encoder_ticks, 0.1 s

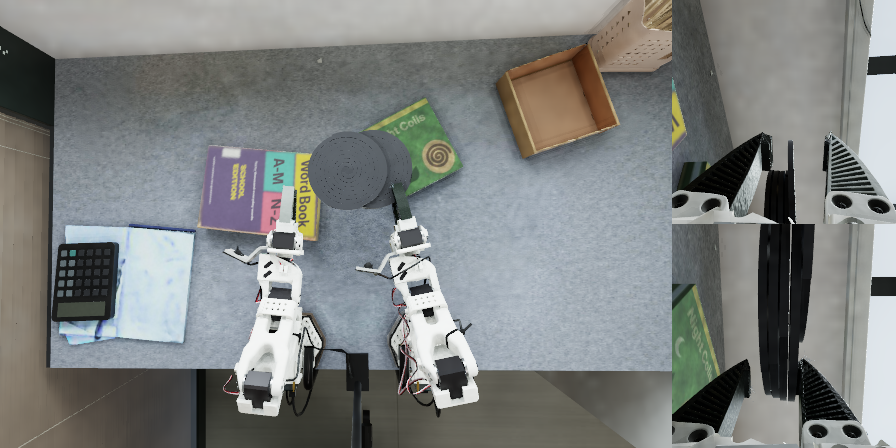R joints -13 -27 86 -56 0, 227 -69 132, 98 20 -5, 6 -4 100, 17. L joints 3 -37 87 -49 -1, 229 92 147, 100 -10 0, 0 -6 100, 27. Camera 158 -12 725, 4 6 -100, -2 -100 -6
1901,1739,3028,1407,2044,17,2085,1628,3032,1485,2040,27

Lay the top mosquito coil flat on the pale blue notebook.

1909,1741,3030,1386,2041,0,2095,1668,3030,1440,2038,28
